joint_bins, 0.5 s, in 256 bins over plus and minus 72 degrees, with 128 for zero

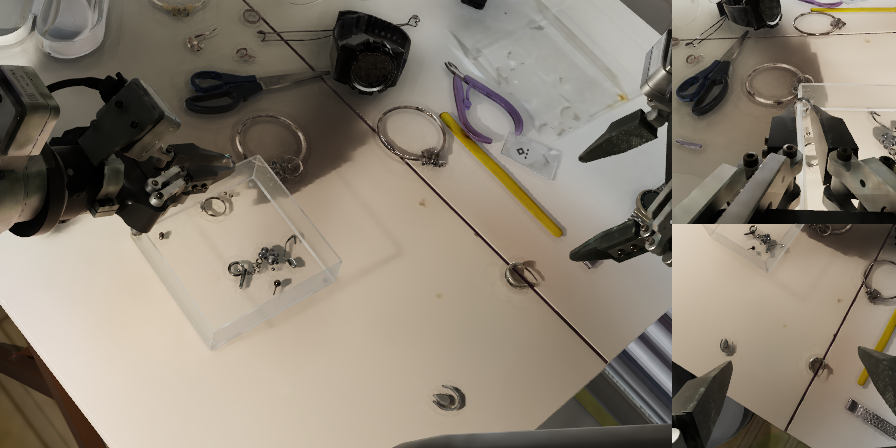R joints -89 -31 51 127 83 -33 -23, 359 -135 158, 16 44 -88, 94 -34 0, 88. L joints 151 27 -80 -105 -68 -14 12, 472 105 44, 43 -77 -46, -87 -49 0, 13. Camera -2 199 699, 52 -23 -82, -12 -97 20

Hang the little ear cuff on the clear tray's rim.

128 128 128 128 128 128 128 255 128 130 130 129 128 126 127 25
